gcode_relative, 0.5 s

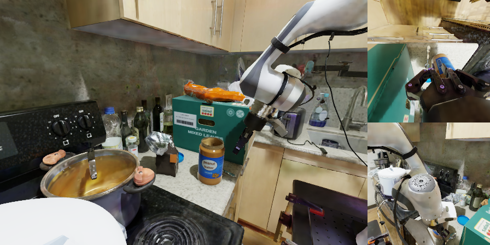R 416 -154 137, 36 11 -93, -7 99 9, 29. Camera 283 485 451, 50 -81 -31, -85 -53 2

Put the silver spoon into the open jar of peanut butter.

G91 G1 X6.4 Y-0.5 Z-42.6 A-0.3 B-3.6 C0.8 S29.0
